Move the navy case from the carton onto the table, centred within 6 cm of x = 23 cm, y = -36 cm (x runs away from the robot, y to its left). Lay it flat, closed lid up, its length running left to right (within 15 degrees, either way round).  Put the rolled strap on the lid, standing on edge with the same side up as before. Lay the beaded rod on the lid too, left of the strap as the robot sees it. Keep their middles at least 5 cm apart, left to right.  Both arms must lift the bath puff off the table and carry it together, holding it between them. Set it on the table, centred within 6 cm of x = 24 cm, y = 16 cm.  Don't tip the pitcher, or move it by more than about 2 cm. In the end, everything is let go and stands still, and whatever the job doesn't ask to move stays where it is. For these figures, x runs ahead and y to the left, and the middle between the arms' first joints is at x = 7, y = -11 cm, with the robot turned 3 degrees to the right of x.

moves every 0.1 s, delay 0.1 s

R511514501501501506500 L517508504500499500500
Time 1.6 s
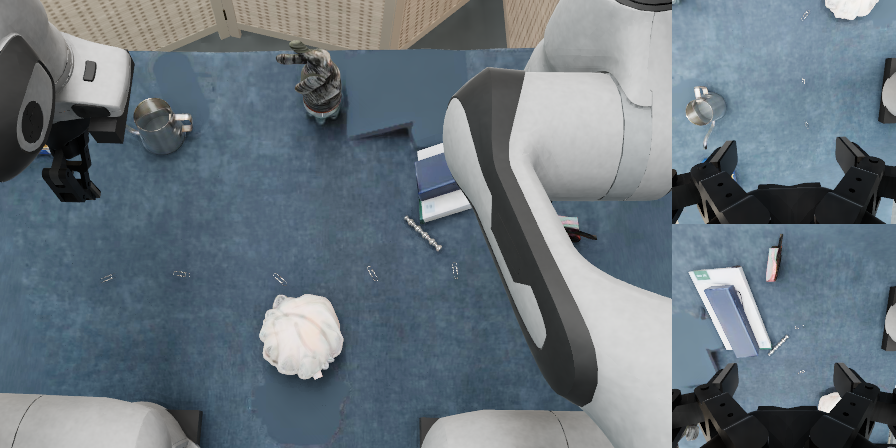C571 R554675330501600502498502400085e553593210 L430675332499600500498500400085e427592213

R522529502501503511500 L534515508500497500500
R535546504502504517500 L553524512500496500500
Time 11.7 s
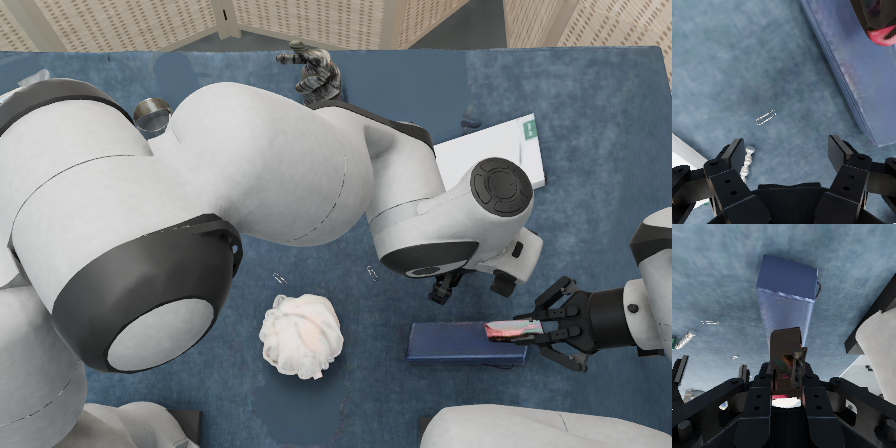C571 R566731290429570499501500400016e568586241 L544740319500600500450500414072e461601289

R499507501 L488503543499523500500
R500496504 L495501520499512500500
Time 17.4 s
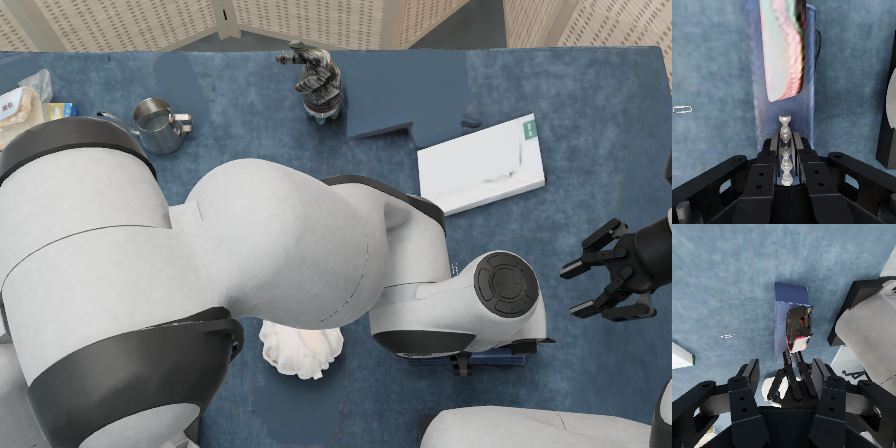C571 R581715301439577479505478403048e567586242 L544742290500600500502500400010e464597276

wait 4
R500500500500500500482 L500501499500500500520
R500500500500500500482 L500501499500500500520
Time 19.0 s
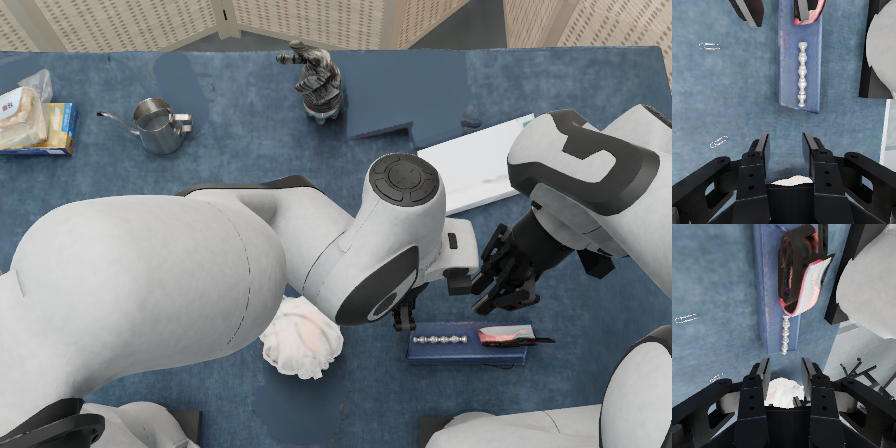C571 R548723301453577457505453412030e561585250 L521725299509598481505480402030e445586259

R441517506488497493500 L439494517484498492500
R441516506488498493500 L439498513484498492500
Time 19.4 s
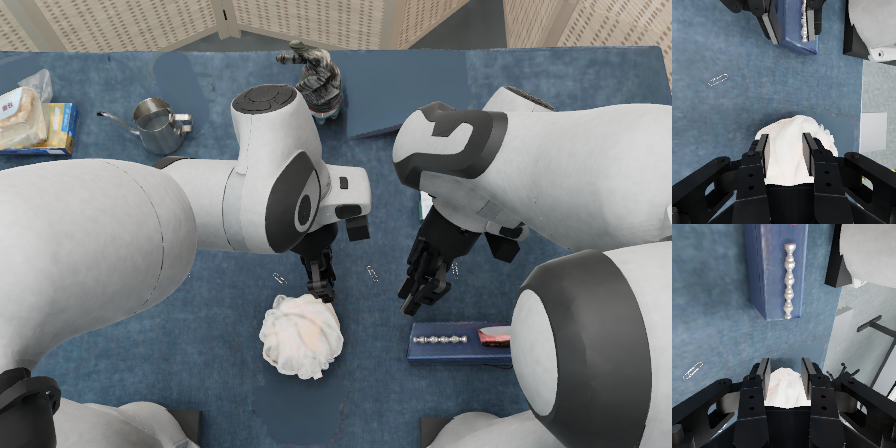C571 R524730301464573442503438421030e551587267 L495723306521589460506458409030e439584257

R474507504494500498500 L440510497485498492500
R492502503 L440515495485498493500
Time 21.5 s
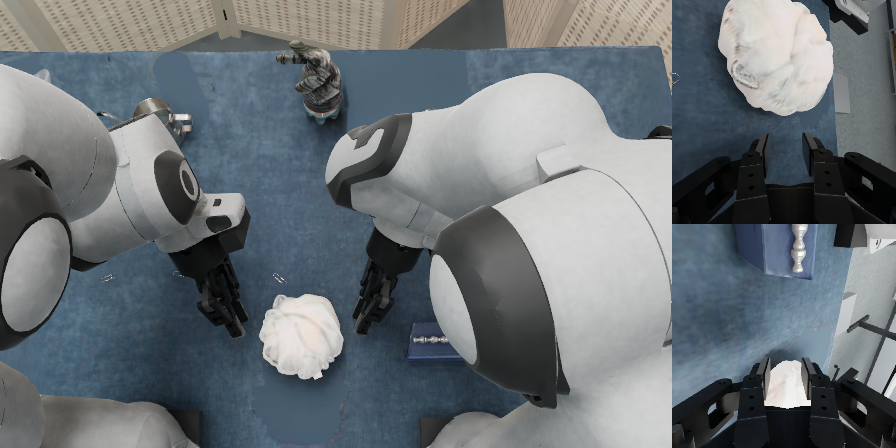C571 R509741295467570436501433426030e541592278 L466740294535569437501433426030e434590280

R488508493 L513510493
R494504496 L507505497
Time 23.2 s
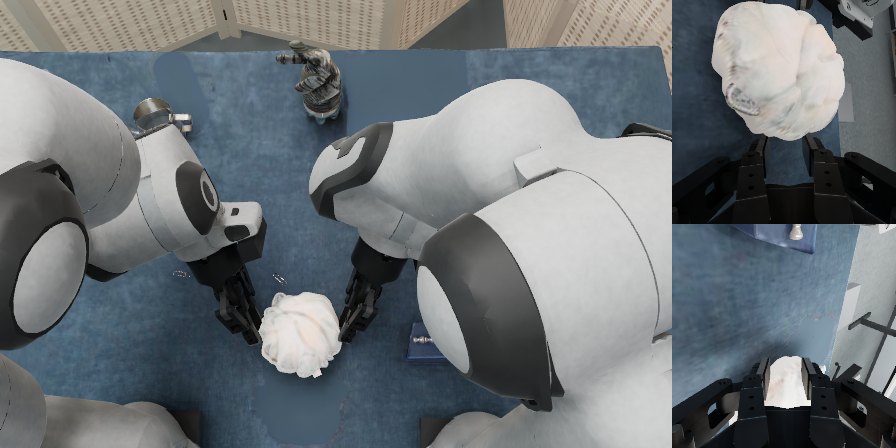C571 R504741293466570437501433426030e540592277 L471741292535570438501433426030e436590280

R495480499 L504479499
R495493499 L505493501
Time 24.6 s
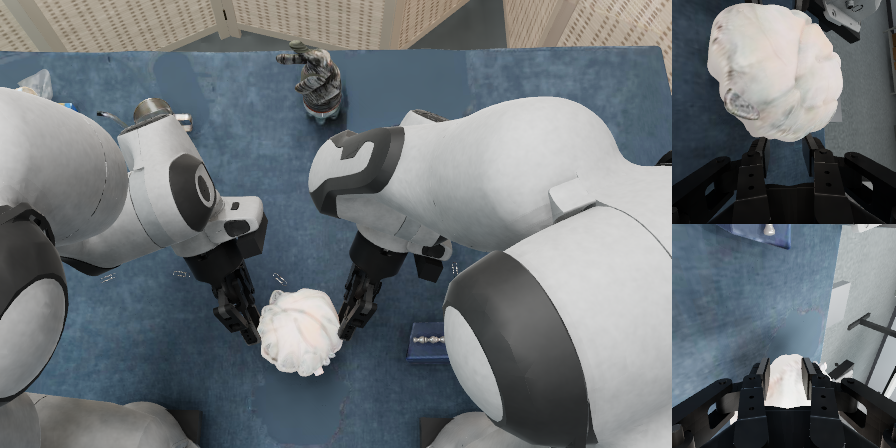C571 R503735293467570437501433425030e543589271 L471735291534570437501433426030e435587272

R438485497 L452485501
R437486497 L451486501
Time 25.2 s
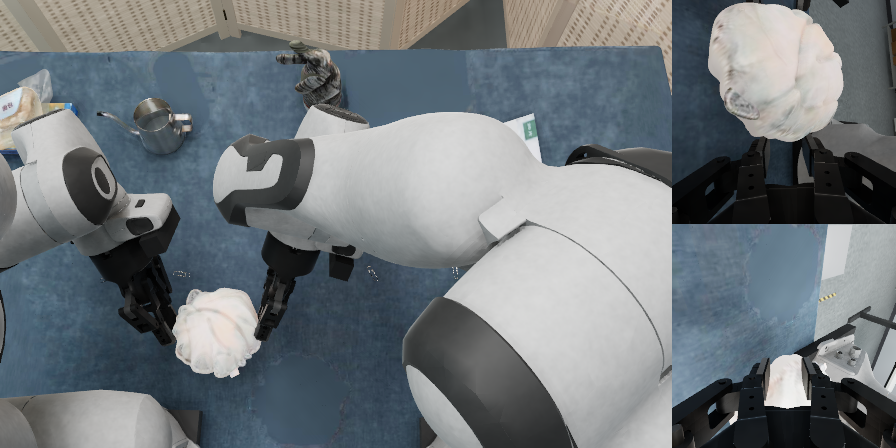C571 R471729291468570437501433425030e535591271 L439729290535570438501433426030e427585264

R437499498 L452499501
R437501498 L451502500
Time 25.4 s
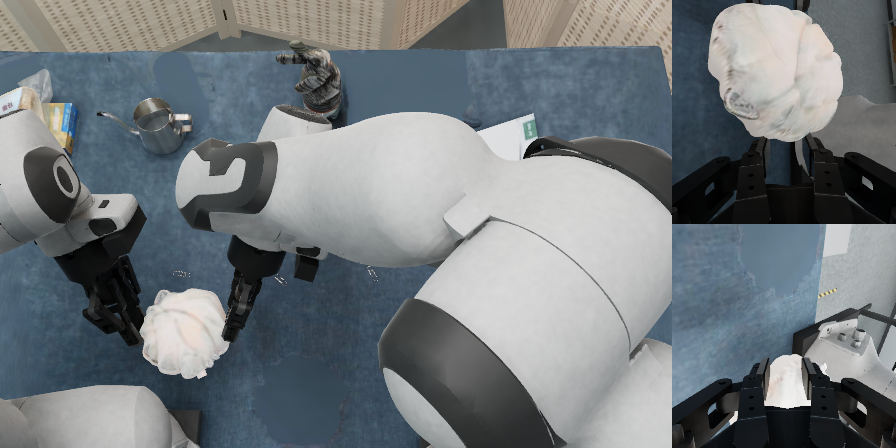C571 R460729291468570437501433425030e530593273 L428728290535570438501433425030e424585264

R442509498 L456511500
R448515499 L462517501
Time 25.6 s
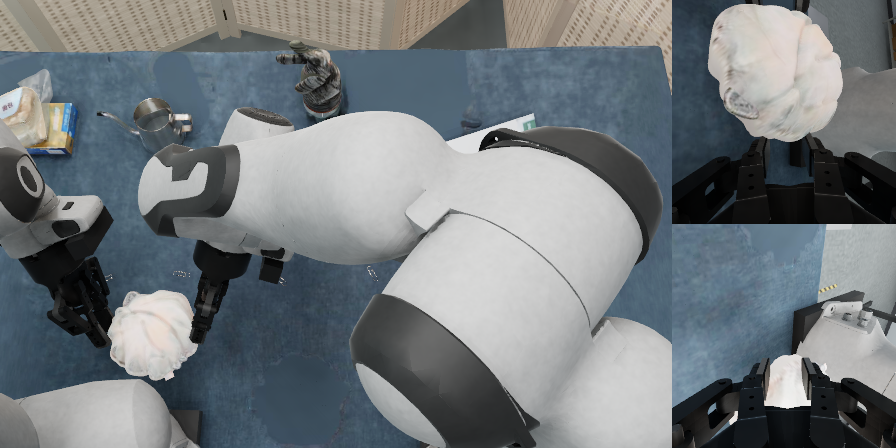C571 R449730290468570437501433425030e525596276 L416729289535570438502433425030e421586266

R466526499 L480528501
R480531499 L494533501
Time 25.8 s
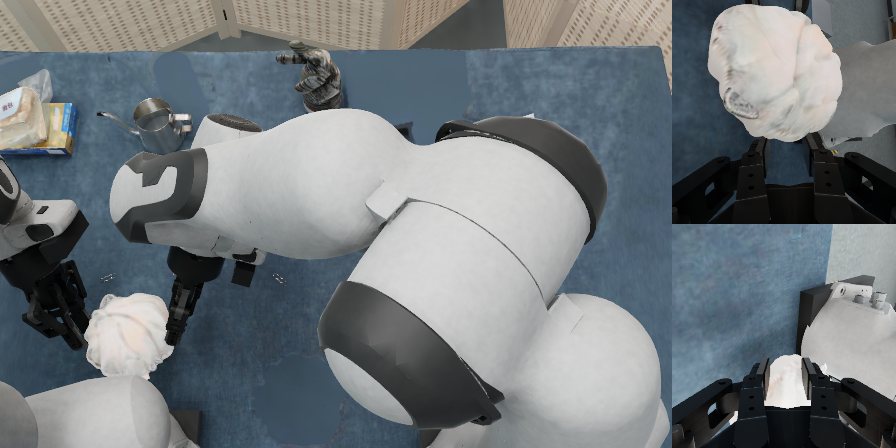C571 R441734290468570436501433426030e520600280 L408733289535570438501433426030e418588272

R491525499 L504528501
R492515500 L505519502
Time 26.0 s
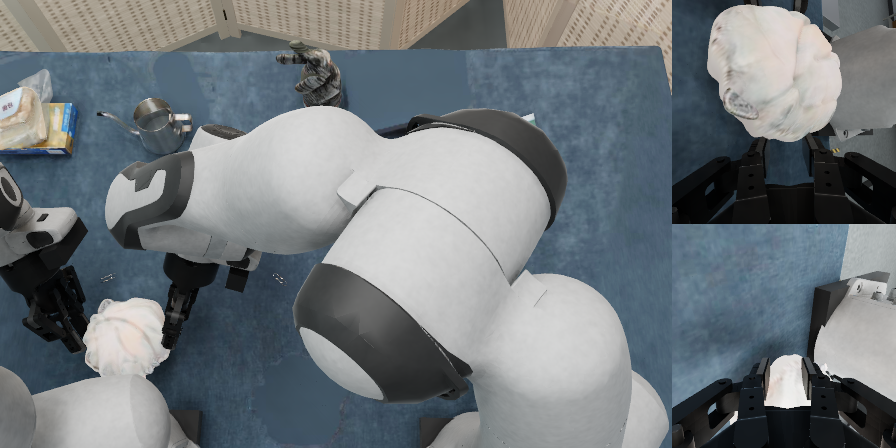C571 R439741290468570436501433426030e517603283 L407740289535570437501433426030e415590279

R491503500 L505506502
R492500499 L506502501
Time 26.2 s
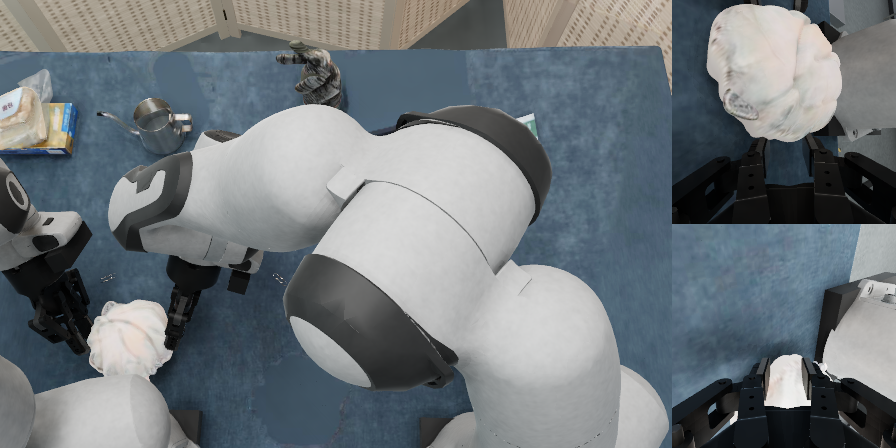C571 R439744290468570436501433426030e515605285 L407743289535570437501433426030e414592282

R492499498 L506501501
R492499498 L506501501
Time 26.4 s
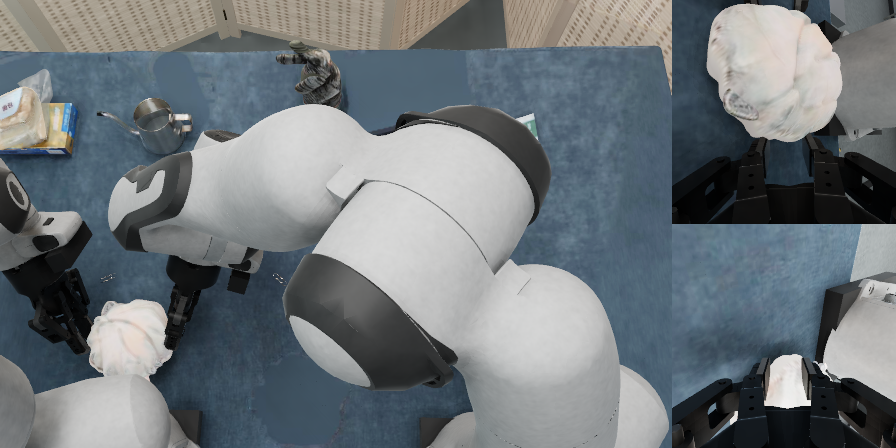C571 R439744290468570436501433426030e515605285 L407743289534570437501433426030e414592283

R492499498 L506501501
R492499498 L506501501
R492499498 L506501501
R492499498 L506501501
R502497500500500501540 L496499503500499499540
R512495501500500501540 L486497504500499499540
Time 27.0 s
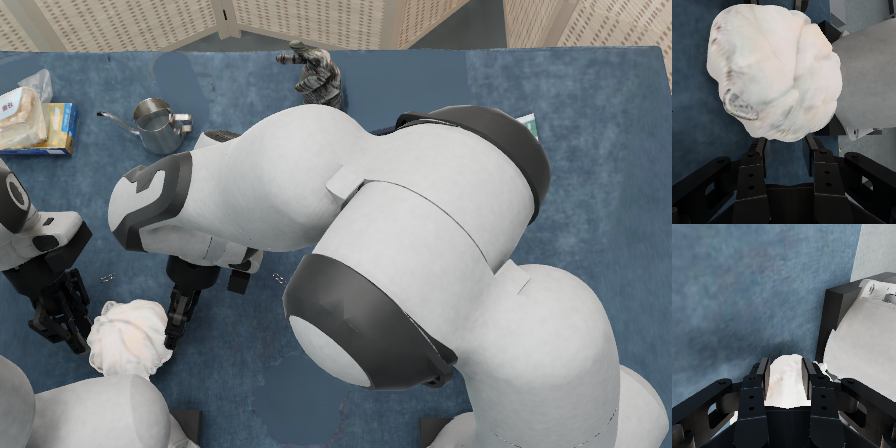C571 R439744290468570437501433426031e516605285 L406743289535570437501433426031e414592283

R522483513500500500540 L477484515500499500540
R527473524499500500540 L474473523500500500540
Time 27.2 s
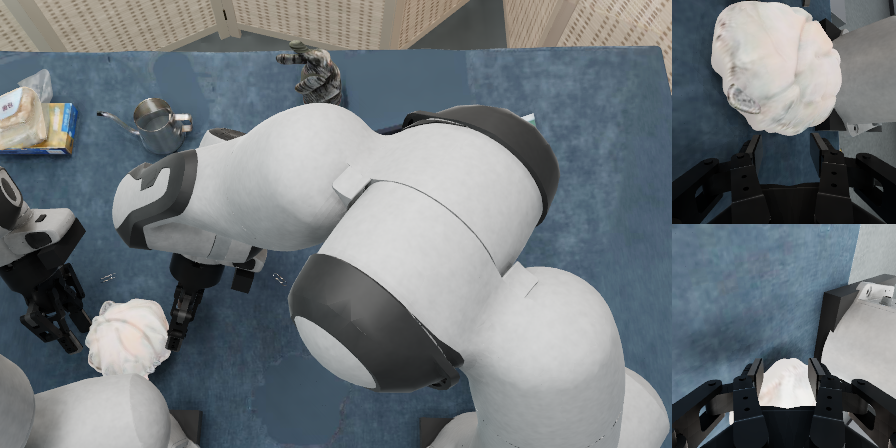C571 R442742291467570437501433426046e518603284 L403742290535570438502433426047e414592282

R521467529499500500535 L481467528500500500533
R516472524499500499527 L486470525499500499524
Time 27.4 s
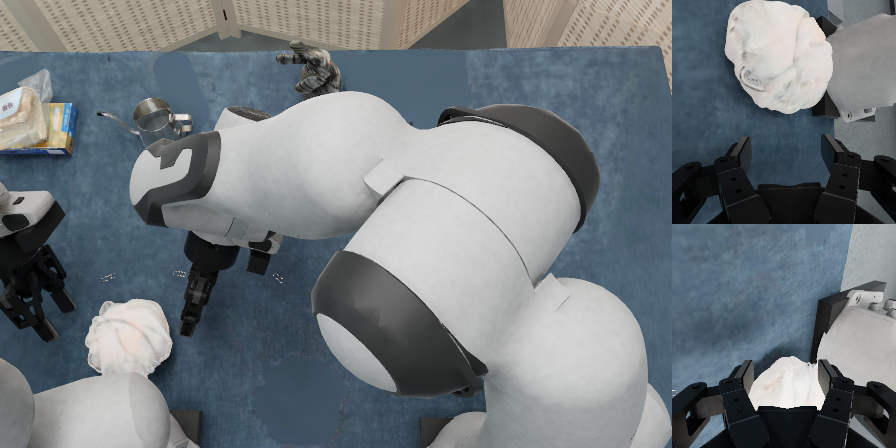C571 R447735297466569437501433426063e522600283 L398736296535570438502434425066e413591280

R507488510500499499518 L493486512499500499514
R501497502500499499510 L498497503499500500505
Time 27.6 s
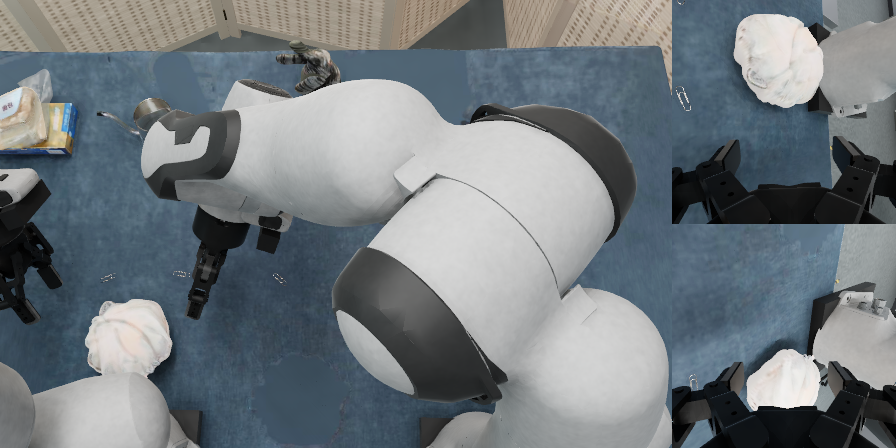C571 R450730302466569436501433426079e525598282 L395730301535570438502433426082e414590279

R500503498 L502503497
R500503499 L501502499
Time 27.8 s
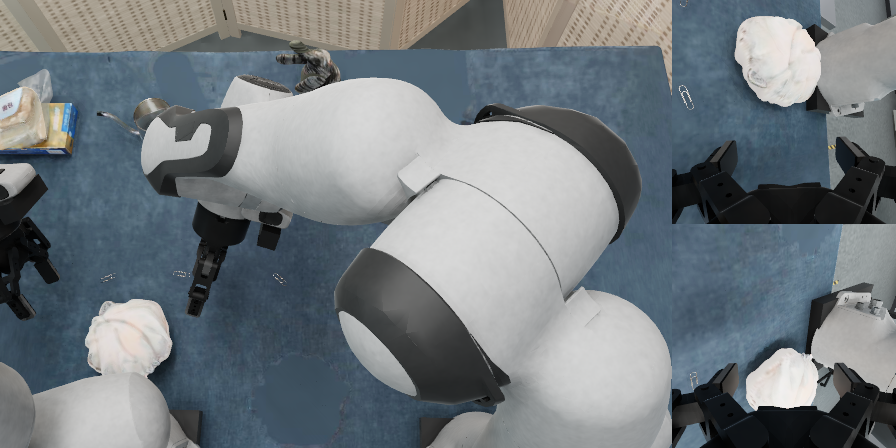C571 R450730302467569436501433426085e525598281 L395730301535570438502433426085e414591279

hold
hold
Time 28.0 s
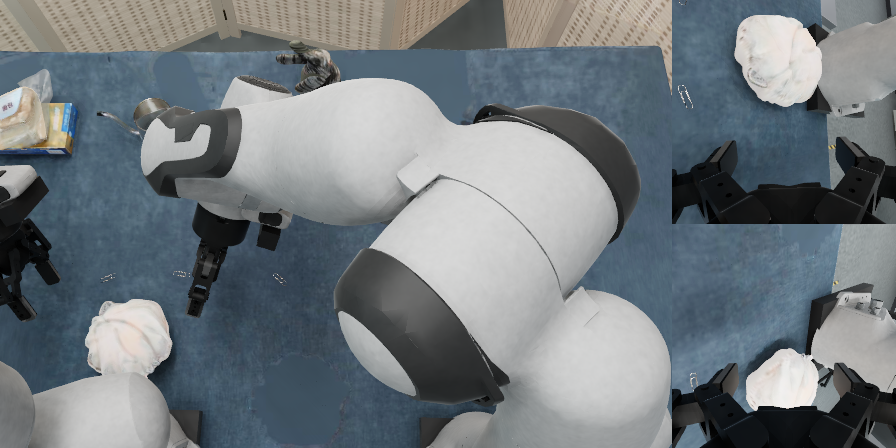C571 R450730302467569436501433426085e525598282 L395730301535570438502433426085e414591279

hold
hold
hold
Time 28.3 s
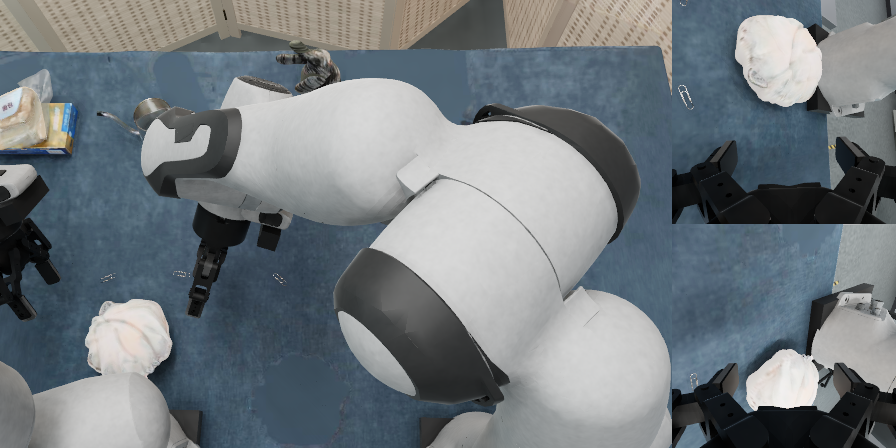C571 R450730302467569436501433426085e525598282 L395730301535570438502433426085e414591279

hold
hold
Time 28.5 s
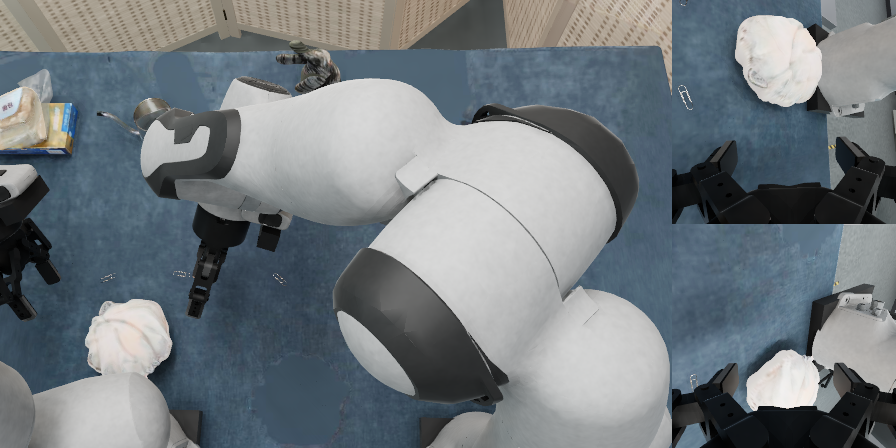C571 R450730302467570436501433426085e525598282 L395730301535570437502433426085e414591279

hold
hold
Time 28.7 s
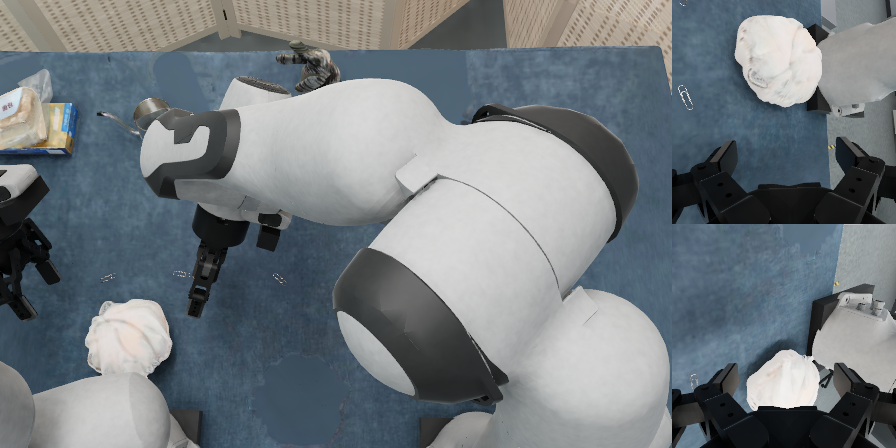C571 R450730302467570436501433426085e525598282 L395730301535570437502433426085e414591279

hold
hold
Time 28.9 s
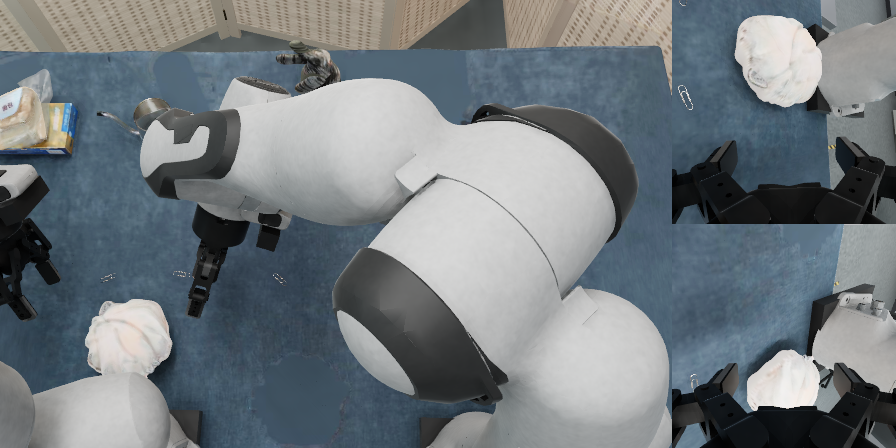C571 R450730302467570436501433426085e525598282 L395730301535570437502433426085e414591279

hold
hold
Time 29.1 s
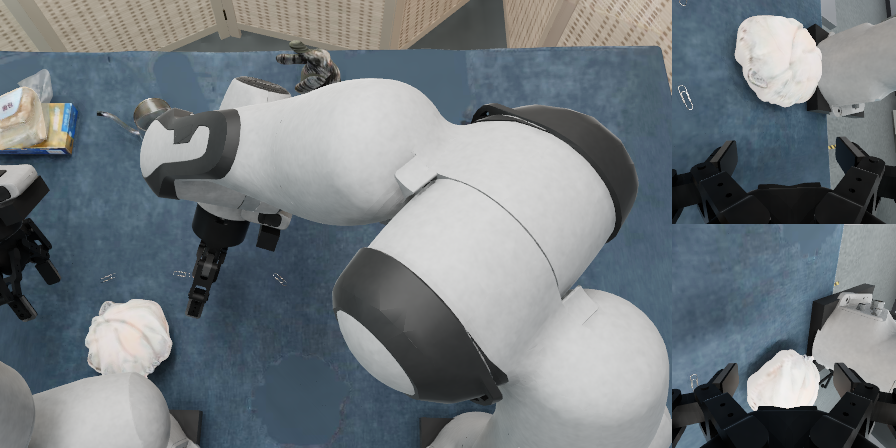C571 R450730302467570436501433426085e525598282 L395730301535570437502433426085e414591279

hold
hold
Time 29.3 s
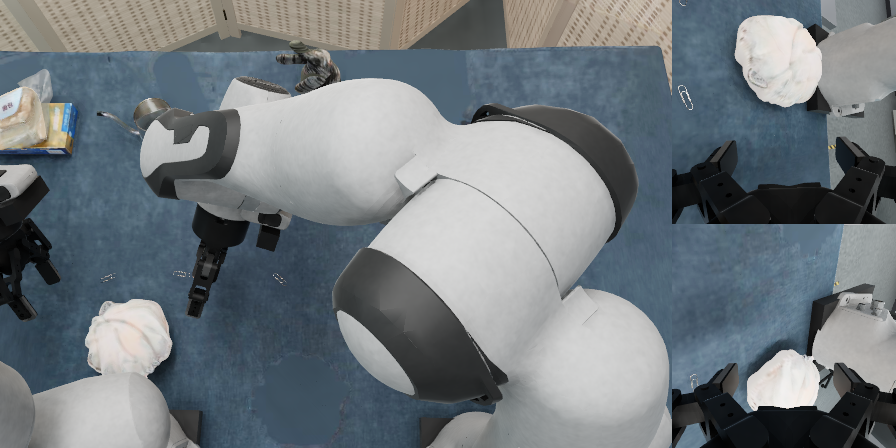C571 R450730302467570436501433426085e525598282 L395730301535570437502433426085e414591279

hold
hold
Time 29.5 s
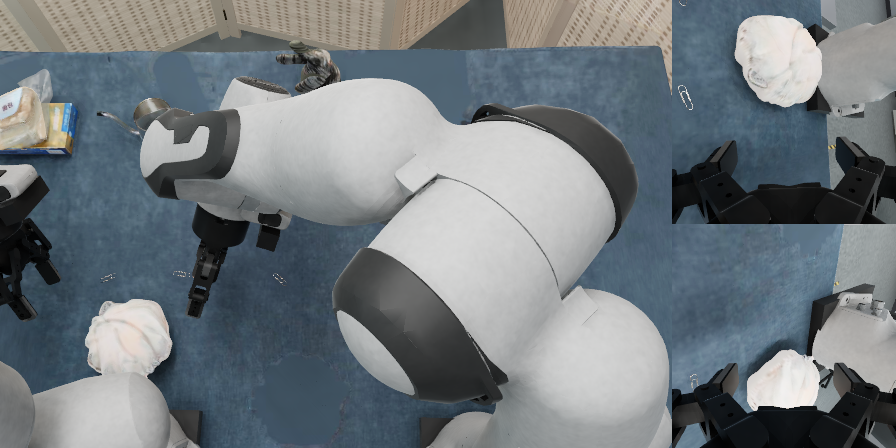C571 R450730302467570436501433426085e525598282 L395730301535570437502433426085e414591279

done
